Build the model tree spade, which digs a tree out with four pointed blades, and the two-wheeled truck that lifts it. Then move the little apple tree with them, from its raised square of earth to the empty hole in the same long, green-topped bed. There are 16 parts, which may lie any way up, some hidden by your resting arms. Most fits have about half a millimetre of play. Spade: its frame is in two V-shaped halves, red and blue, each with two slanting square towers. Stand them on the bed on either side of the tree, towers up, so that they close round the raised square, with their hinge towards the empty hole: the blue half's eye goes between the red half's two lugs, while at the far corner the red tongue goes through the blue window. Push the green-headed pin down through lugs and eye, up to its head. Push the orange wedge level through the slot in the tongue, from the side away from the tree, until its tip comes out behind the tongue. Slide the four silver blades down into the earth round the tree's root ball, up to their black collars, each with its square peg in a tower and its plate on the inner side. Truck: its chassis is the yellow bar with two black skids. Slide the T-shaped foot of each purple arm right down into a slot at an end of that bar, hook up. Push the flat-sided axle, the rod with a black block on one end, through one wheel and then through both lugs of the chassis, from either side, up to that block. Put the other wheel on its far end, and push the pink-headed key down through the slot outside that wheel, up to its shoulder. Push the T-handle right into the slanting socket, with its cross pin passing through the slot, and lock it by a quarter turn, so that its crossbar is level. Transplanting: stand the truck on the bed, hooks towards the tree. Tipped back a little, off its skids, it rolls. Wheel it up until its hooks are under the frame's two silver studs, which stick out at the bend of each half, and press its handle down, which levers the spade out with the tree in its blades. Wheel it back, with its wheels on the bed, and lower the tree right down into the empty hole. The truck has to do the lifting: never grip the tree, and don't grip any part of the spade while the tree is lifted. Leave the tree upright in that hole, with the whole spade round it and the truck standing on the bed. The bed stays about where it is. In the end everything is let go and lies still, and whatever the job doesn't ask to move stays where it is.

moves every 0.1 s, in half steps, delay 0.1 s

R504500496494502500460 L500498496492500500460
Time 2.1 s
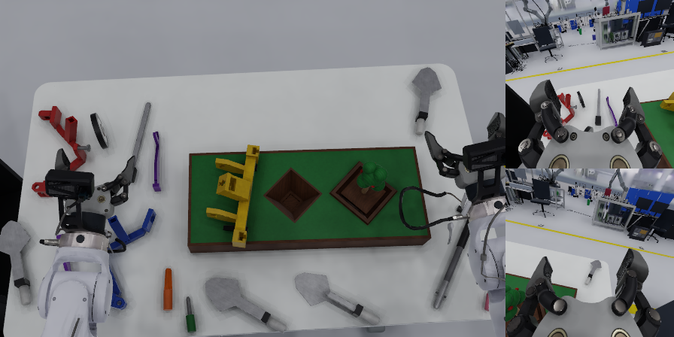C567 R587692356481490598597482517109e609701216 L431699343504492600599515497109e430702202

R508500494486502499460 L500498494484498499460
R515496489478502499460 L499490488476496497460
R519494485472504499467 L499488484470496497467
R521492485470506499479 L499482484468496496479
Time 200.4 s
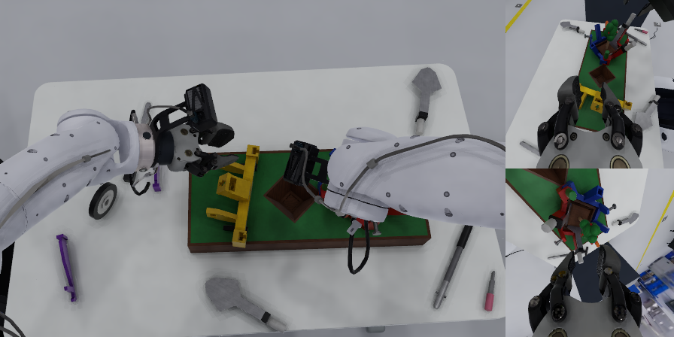C567 R547698331520590537532458585037e584591275 L490699344587543521524501403034e420622270

R540498536511530521500
R542504536511530519500
R540510536511530519500
R542512538513532519500
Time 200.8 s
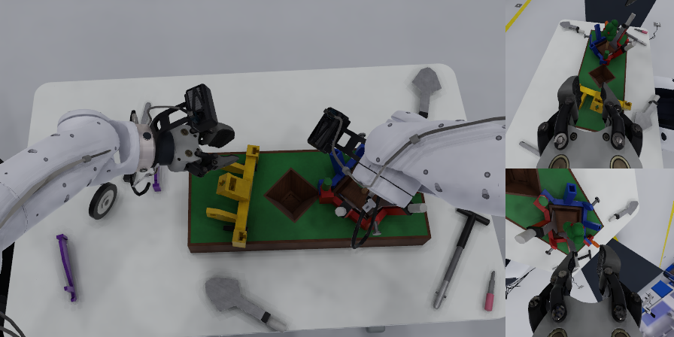C567 R555698339516589542555457572037e594593275 L490699344588543521524500403034e420622270

R540516536513530521500
R540520536511530521500
R542526536511532519500
R542530536511530519500
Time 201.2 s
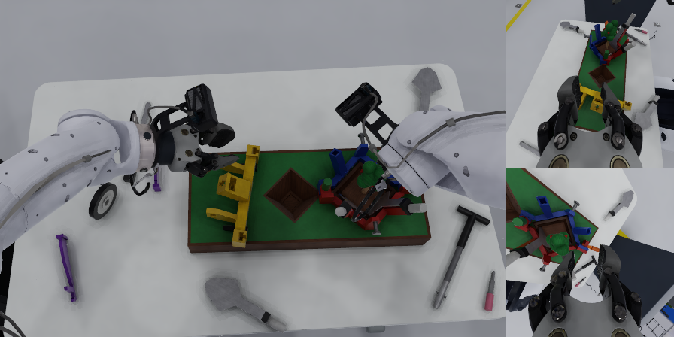C567 R563701347513587548575460553037e602598277 L490699344588543521524501403034e420622270

R540536534511530521500
R540538536511530521500
R538544534511530521500
R540548536511532521500
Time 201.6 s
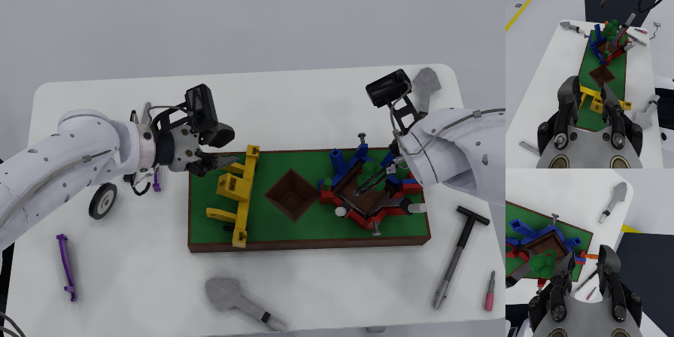C567 R571708355511584553589468531037e609607278 L490699344588543521524501403034e420622270

R540554534509530518500
R540554534511530519500
R525536519505518512500
R523540517506518510500
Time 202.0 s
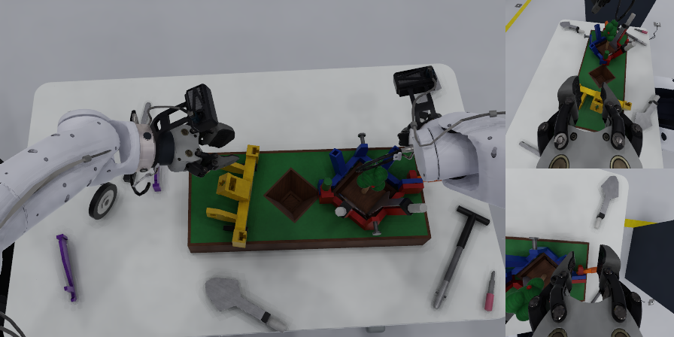C567 R578717362512581557597478510037e614619280 L490699344588543521524501403034e420622270

R527546529511524515500
R529546517505518512500
R527548517505518512500
R527552527509522514500e496546508
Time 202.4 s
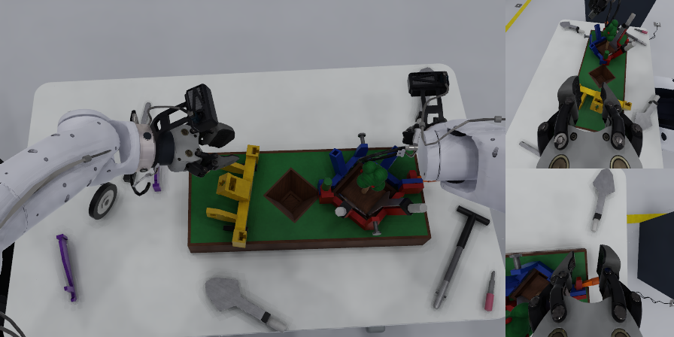C567 R583725367513579560599487496037e616628281 L490699344588543521524501403034e420622270

R529554519505520512500e492540508
R523550517504514508500
R517546517504512506500
R515542513504510506500
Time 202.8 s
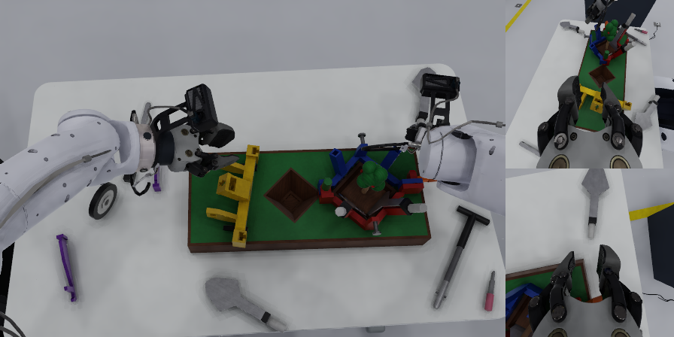C567 R588735371514577562599496483037e615636282 L490699344588543521524501403034e420622270

R511534513504508506500 Le508494504
R510526510502506504500 Le508494504
R506520508
R504516508500502500500
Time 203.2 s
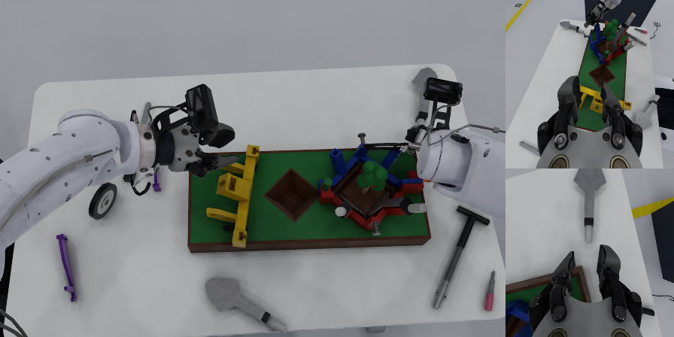C567 R590741374514576563598499479037e613642283 L490699344587544521523501403034e421622271

R504514508
R502514508500502502500
R506514508
R506514506
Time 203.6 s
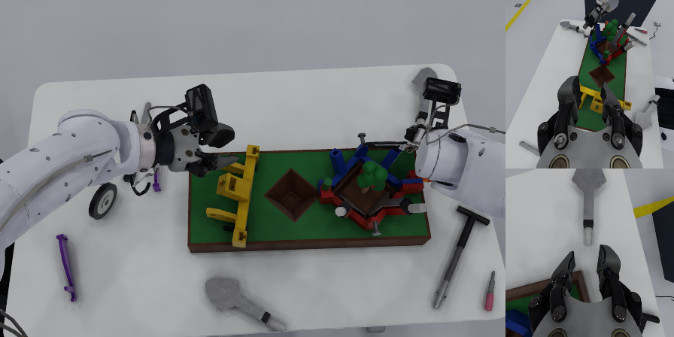C567 R591744375515576563597500478037e611644283 L490700344587544521524500403034e421622271

R502510504
R500504502
hold
hold
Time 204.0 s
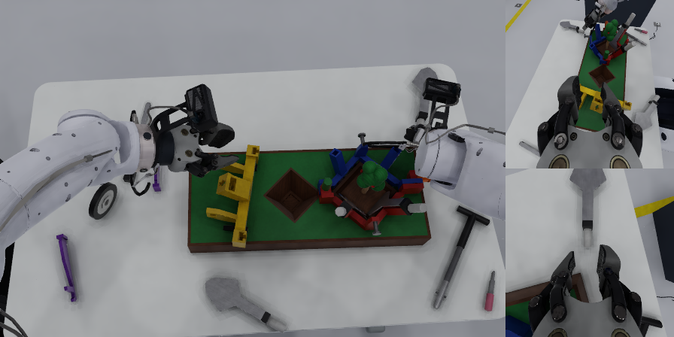C567 R591745376515576563597500477037e610646284 L490699344587543521524500403034e421622271

hold
R502504504
R502510506502502500500
R502510506
R502512506
R504510508
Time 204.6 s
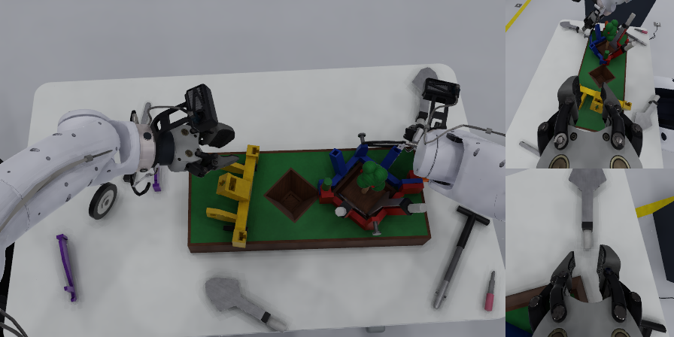C567 R591747377515576564597500477037e608647284 L490699344587543521523501403034e421622271

R504510506
R502510506
R502512508
R502510506
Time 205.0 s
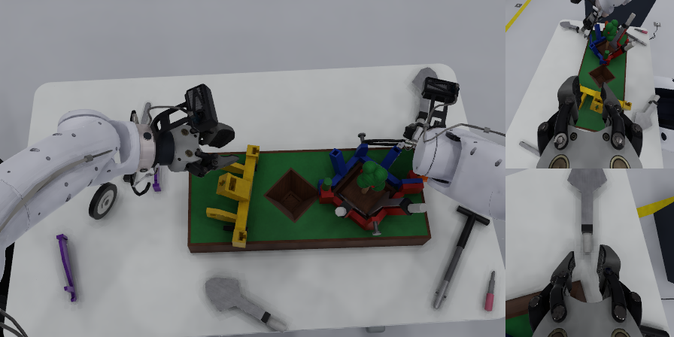C567 R592749379515576564597500476037e607649284 L490699344587543521523501403034e421622271

R504510506
R504510506
R504510504
R502510506
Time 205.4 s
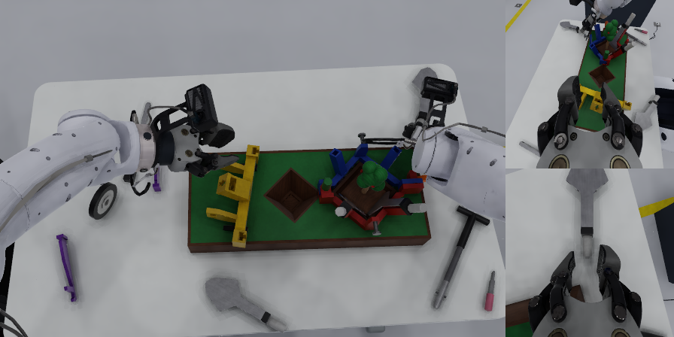C567 R592751380515576564597500476037e604651285 L490699344587543521523501403034e421622271

R504510508
R504508506
R504510506
R504512508
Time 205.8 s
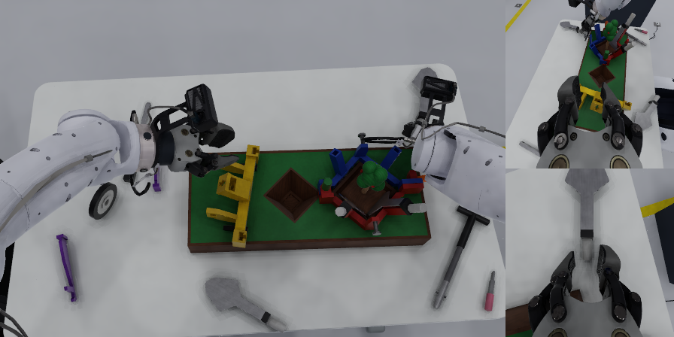C567 R592752382515576564597501476037e602653285 L490699344587543521524501403034e421622271

R504510506
R504506502
hold
hold
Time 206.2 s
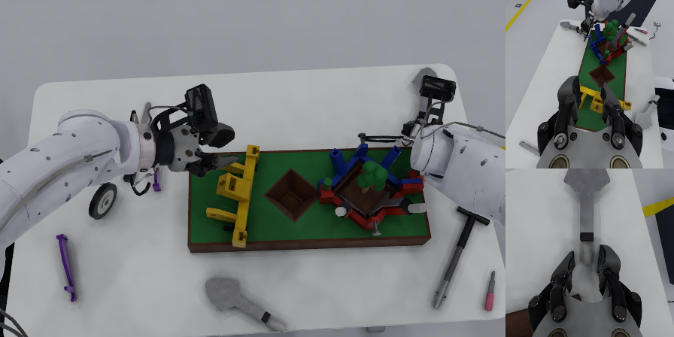C567 R593753383515575564597501476037e600655285 L490699344587543521524501403034e421622271

hold
R500502498500498500462
R500502498500500500463
R502500498500500500476
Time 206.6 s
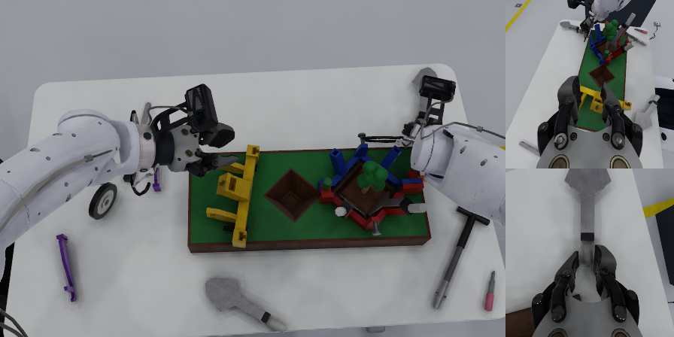C567 R592754383515575564597500477020e600655285 L490699344587543521524501403034e421622271

R500500498500500500484
R500500498500500500484
R500500500500500500484
hold
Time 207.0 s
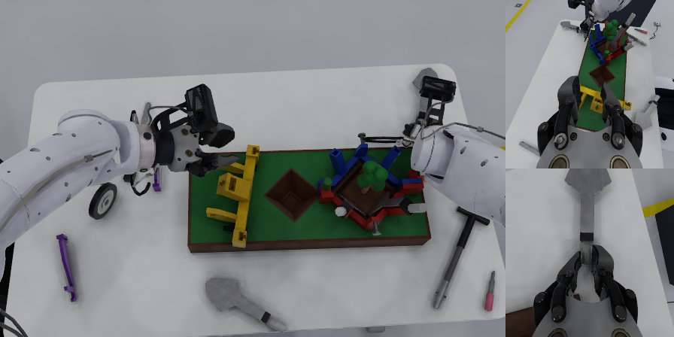C567 R593754383515575564597500477016e601655285 L490699344587543521524501403034e421622271

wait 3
R500488500
R500474500
R496446502500504502490
R492426502500508504490
R478406501499516512490
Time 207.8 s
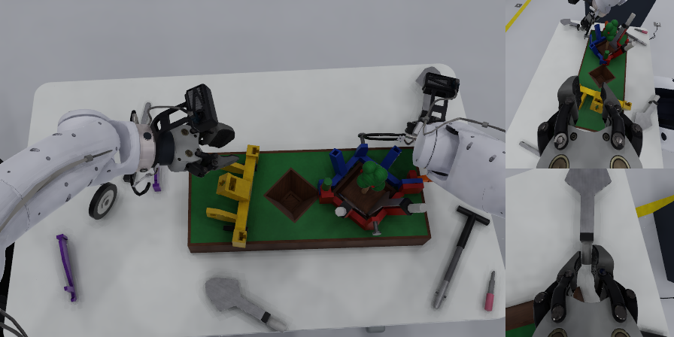C567 R592748382516577562597500474016e604650285 L490699344587543521524501403034e421622271

R468398498497522518490
R460400498499526520490
R458406498499528522490
R456414494497528522490
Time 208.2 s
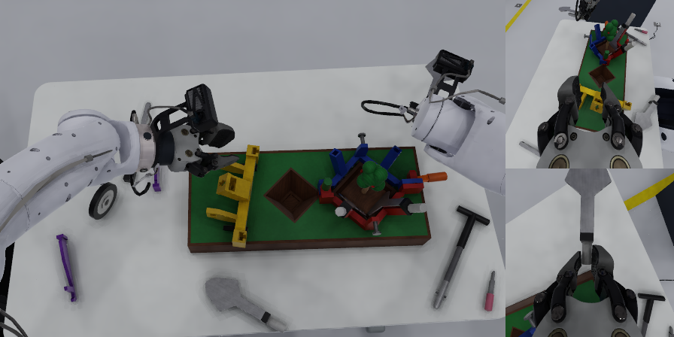C567 R587730380518581556590510457016e609639285 L490699344587543521524501403034e421622271

R458416496497530522490
R456424496497530522490e492462504
R458428496497530522490e488462505
R462432494497528518490
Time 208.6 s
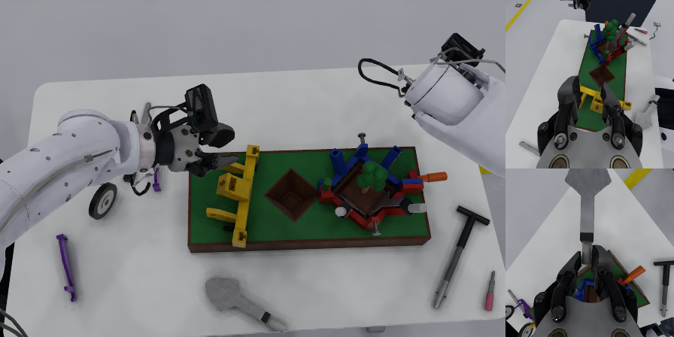C567 R579715377517586549575521437016e609633285 L490699344587543521524501403034e421622271

R458436494497528520490
R458442494497528518490
R464442496497530516490
R466450494497530518490
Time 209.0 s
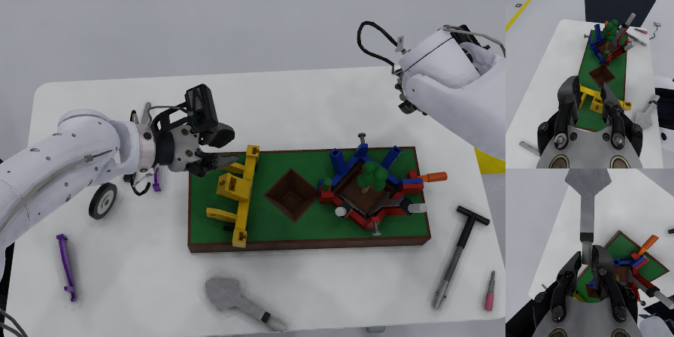C567 R570704374514590541555528421016e605626286 L490699344587543521524501403034e421622271

R464452494497530518490
R462458492495530520490e474460501
R460458494497528520490e470454499
R472462495497530516490
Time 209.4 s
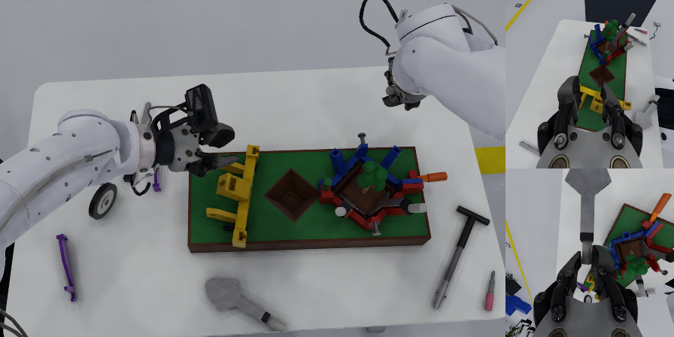C567 R562696371508594534532530410016e601620286 L490699344587543521524501403034e421622271

R468468492497530516490
R464474492495530518490
R462476492495530520490
R464480492497530520490
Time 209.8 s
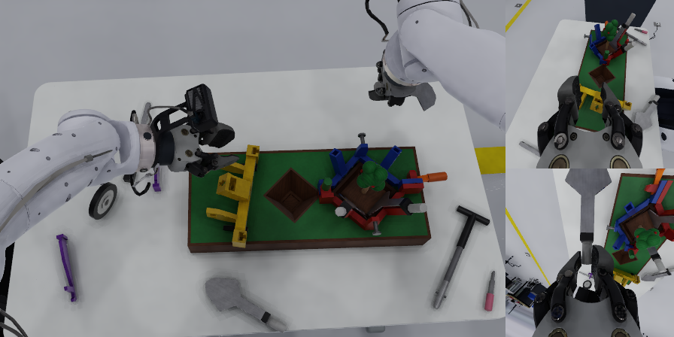C567 R555691369502596529506529405016e598616286 L490699344587543521524501403034e421622271

R462484490495528518490
R461490488493528518490e512552509
R459498488493530524490
R459504486493530524490
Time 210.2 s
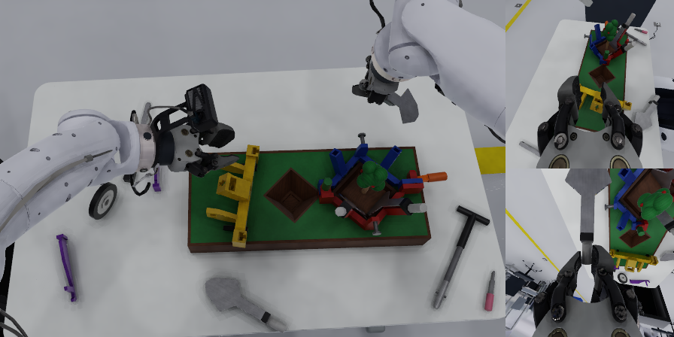C567 R547689367496596526481525405016e598621287 L490699344587543521524501403034e421622271

R461506486493530522490
R457510484495528522490
R461514486493528522490
R463522484493528520490
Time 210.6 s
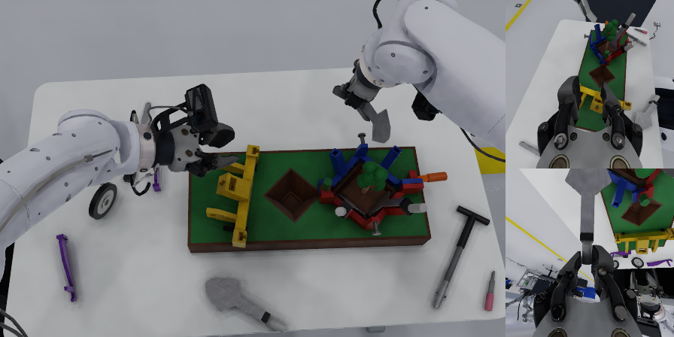C567 R539690365486596525456516412016e599630288 L490699344587543521524501403034e421622271

R461528484493530520490
R469534484495522516490e502552498
R480534489495514512490e504552496
R486530489496510510490
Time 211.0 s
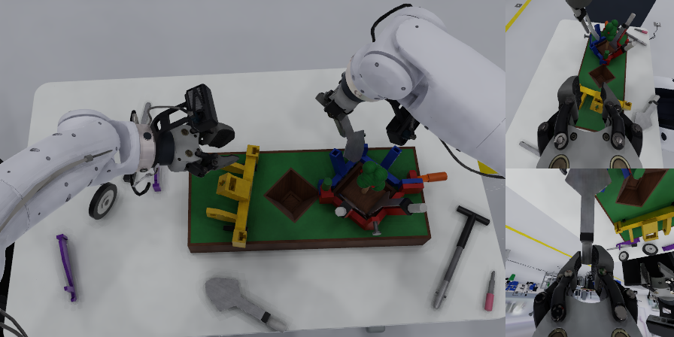C567 R532696362479595525439507421016e599638288 L490699344587543521524501403034e421622271

R490522494498508508490
R494512496500504504490
R500510496e498536496
R502510496500502500490e498542494
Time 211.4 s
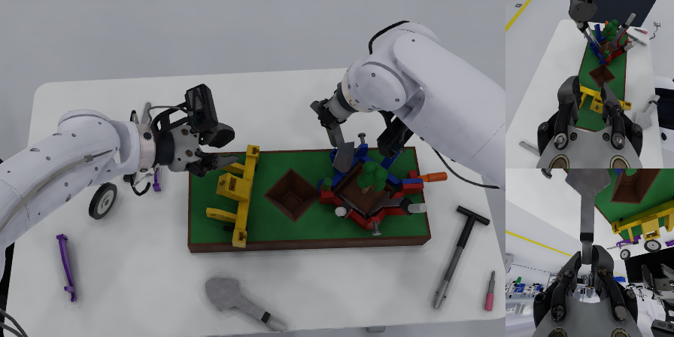C567 R531700361477594525435504424016e600643288 L490699344587543521524501403034e421622271

R496516492
R496514494498502502490
R500512496
R502508496
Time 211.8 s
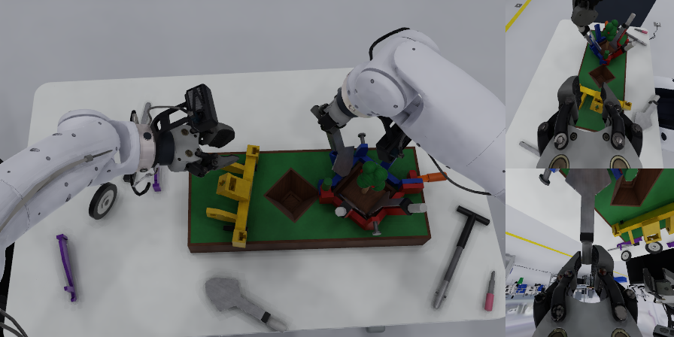C567 R531703360476594524434502425016e600649287 L490699344587543521524501403034e421622271

R502504498e500520496
Re498518496
R496498498
hold
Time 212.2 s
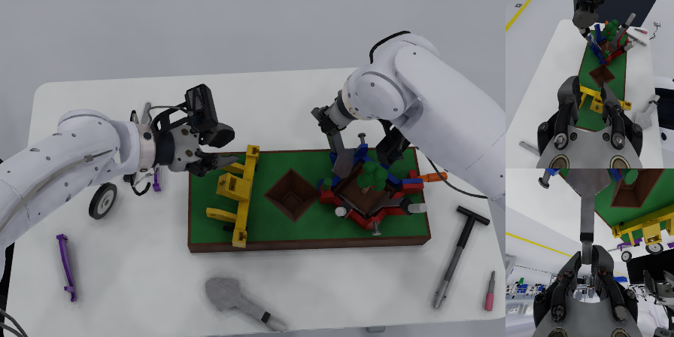C567 R531705360476594524433502425016e600651286 L490699344587543521524501403034e421622271

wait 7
R500506498
R502510496
R504512496
R506510498
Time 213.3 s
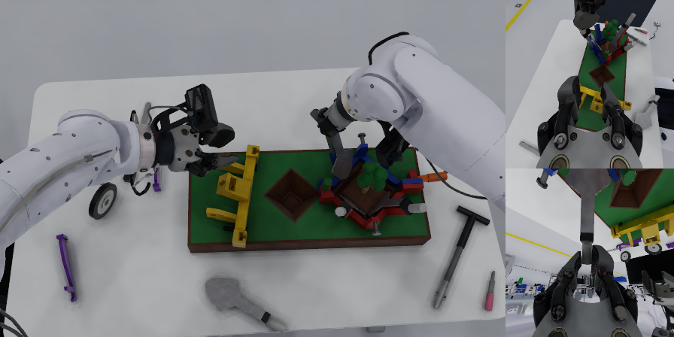C567 R531705360476594524434502425016e600652286 L490699344587543521524501403034e421622271

R506510498
R506510498
R508510496e500516496
R506510496e500516496
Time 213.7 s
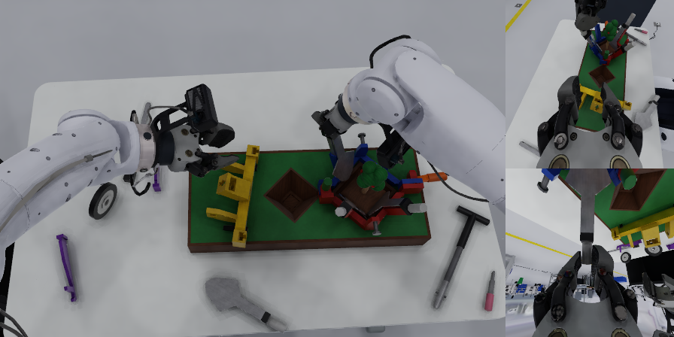C567 R532706359476594524434503425016e601653286 L490699344587543521524501403034e421622271

R504512494
R506514494
R506512496
R506514496
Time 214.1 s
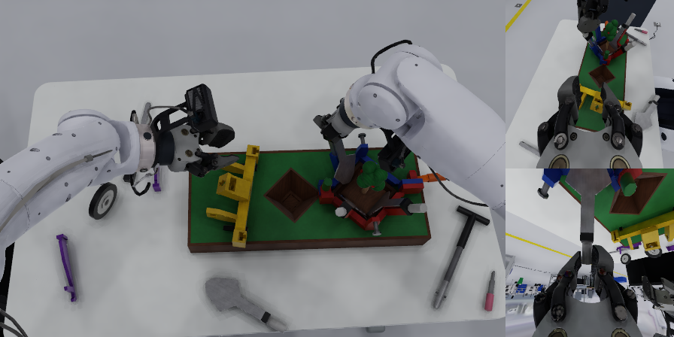C567 R533708358476594524434503425016e602655285 L490699344587543521524501403034e421622271

R506516496
R506516494
R506514494
R506514496
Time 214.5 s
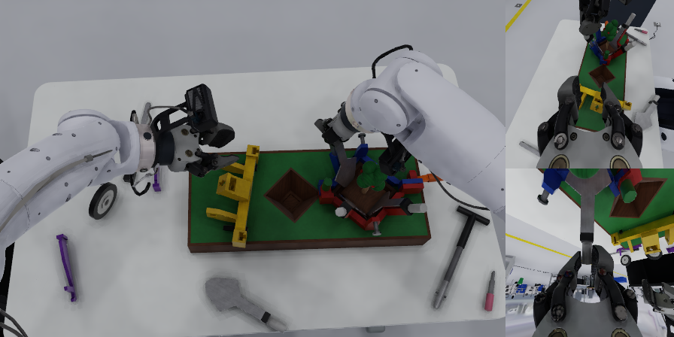C567 R534711358476594524434503425016e603656284 L490699344587543521524501403034e421622271

R506516496
R506516494
R506516494
R506514496
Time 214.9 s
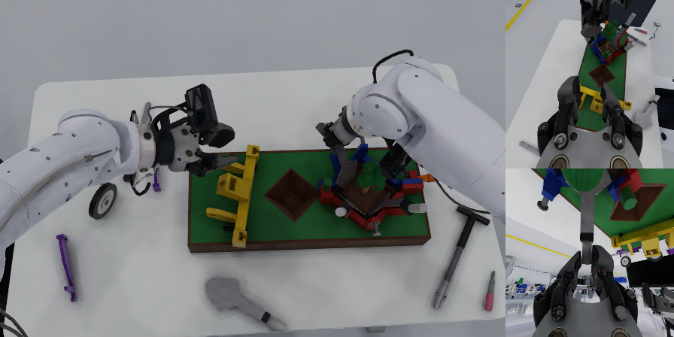C567 R534713357476594524434503425016e604657283 L490699344587543521524501403034e421622271

R506514496
R506516494
R506516494
R506516494
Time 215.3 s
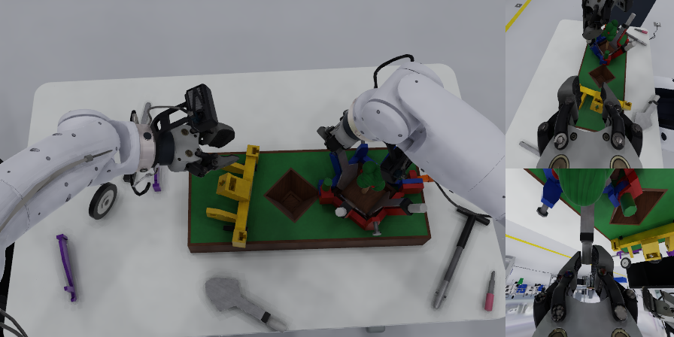C567 R535715356476594524434503425016e605658283 L490699344587543521524501403034e421622271

R506516494
R506514494
R506512496
R506512496
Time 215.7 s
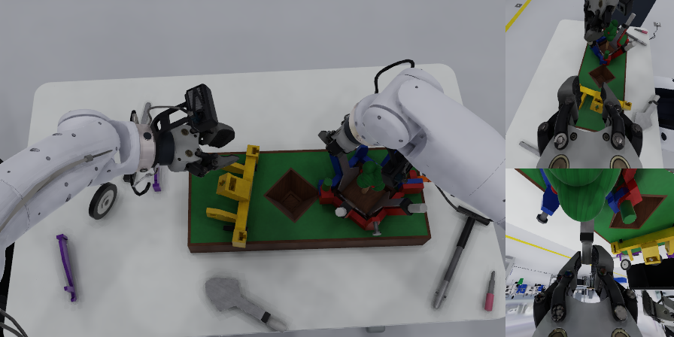C567 R536718356476594524434503425016e605659282 L490699344587543521524501403034e421622271

R506514496
R506514496
R504510496
R504508496
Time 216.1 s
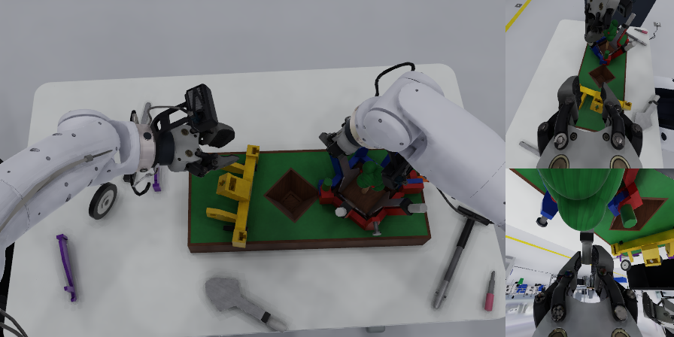C567 R536719355476594525434503425016e606660281 L490699344587543521524501403034e421622271

R504508496
R504508496
R504508496
R504508496
R504508496
R504508496
R504508496498500498515
R504508496498500498515
R504506498498500498512
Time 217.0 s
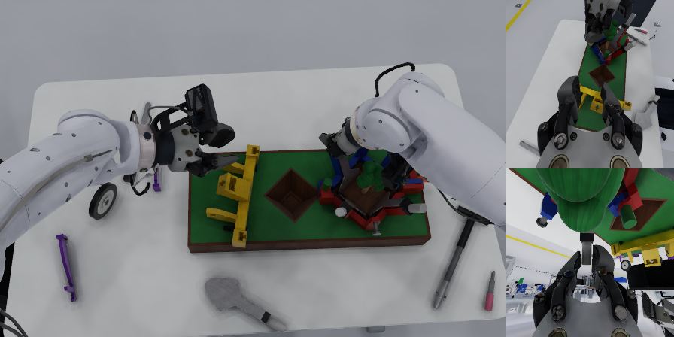C567 R537720355476594524434503425023e606660281 L490699344587543521524501403034e421622271

hold
R500496502
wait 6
R502488496 L500504494494494502507
R506474494 L501508488490488502507
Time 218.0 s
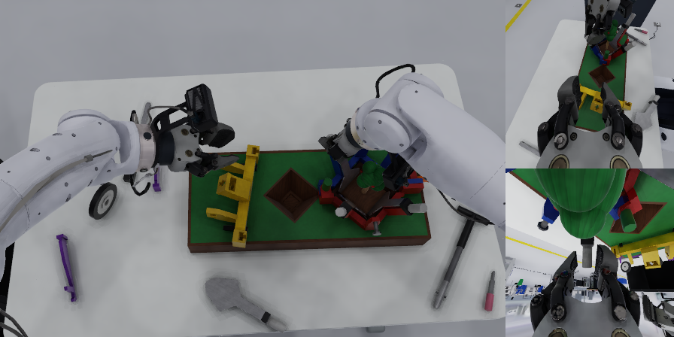C567 R537720355477594524434503425030e606659281 L490700344587544522524500403035e421621270

R510460492504498500500 L501514478486480501505
R512452491506496498500 L499518470480474503500
R506462490514490495500 L504520462478472503500
R500470494522484493500 L504518464478472503500
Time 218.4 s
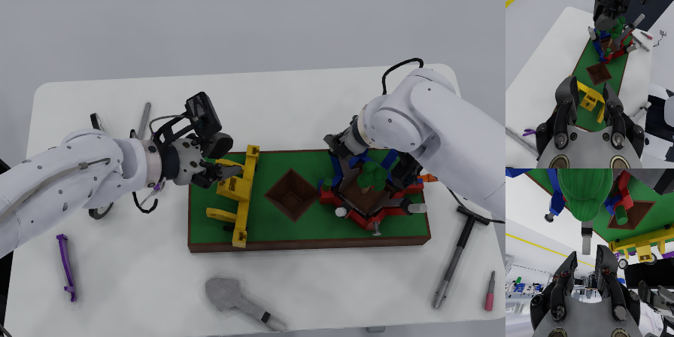C567 R539712353477594526436506423030e610657280 L490703340582548531540489409041e418617268

R498482490525478489500 L504520462478472503500
R498486492527474489500 L504518466478472503500
R496490492525472489500 L506520462478472503500e481494483
R498490492521472487500 L504520464478472503500e481498483
